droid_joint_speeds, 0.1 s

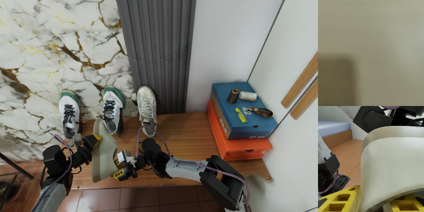R joints 51 115 72 39 -56 -7, 218 178 219, -30 95 -4, 95 30 6, 22. L joints 14 72 37 19 61 -69, 345 244 234, 66 -74 -13, -2 -19 98, 94. Camera -56 4 872, 69 -5 -72, -8 -100 -2

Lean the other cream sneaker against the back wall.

[0.03, -0.14, -0.05, -0.18, 0.07, -0.13, 1.00, 0.38, -0.15, -0.04, -0.15, 0.19, 0.12, 0.00]
